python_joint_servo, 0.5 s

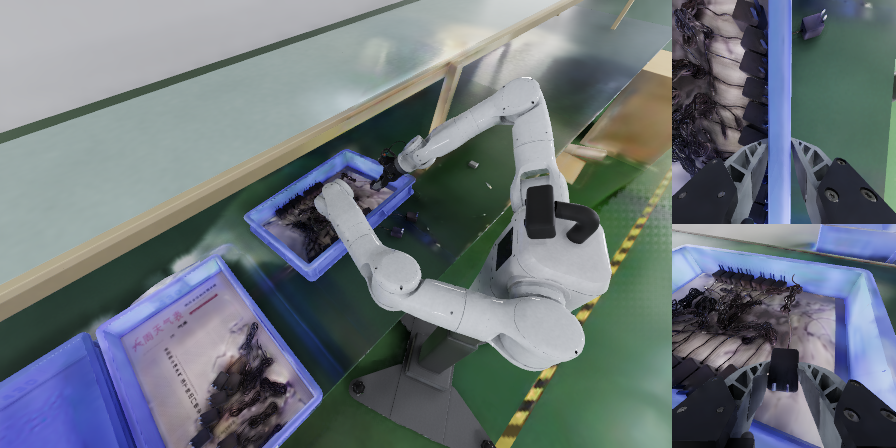R joints 54 -39 -85 -108 141 10 -19, 489 -343 149, 56 0 -83, -8 -100 -5, 34. L joints 1 -88 7 -45 -16 21 -83, 505 -37 134, -11 -15 -98, -94 34 5, 23. Camera 286 514 999, 26 -55 -79, -91 -41 -1
right.servo_j([0.943, -0.688, -1.478, -1.883, 2.454, 0.175, -0.325])
right.gripper.move(0.034)
left.servo_j([0.012, -1.531, 0.115, -0.788, -0.272, 0.367, -1.446])
left.gripper.move(0.023)

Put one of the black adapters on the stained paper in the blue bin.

right.servo_j([0.516, -0.812, -1.234, -1.552, 2.691, 0.134, -0.452])
right.gripper.move(0.000)
left.gripper.move(0.000)
